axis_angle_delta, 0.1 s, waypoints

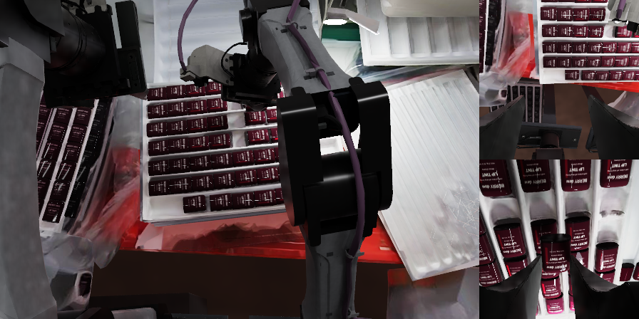R 425 -19 158, 5 35 -94, 99 6 8, 29. L 301 159 382, 45 2 -89, 14 -99 5, 67. Camera 42 -24 800, 37 5 -93, 3 -100 -4

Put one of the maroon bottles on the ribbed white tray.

right position: -4.8 -7.1 2.0; rotation: 0.05 -0.18 -0.98 8.7; gripper: 2.2
left position: 3.1 -1.9 -6.0; rotation: -0.27 0.21 0.94 24.7; gripper: 5.5
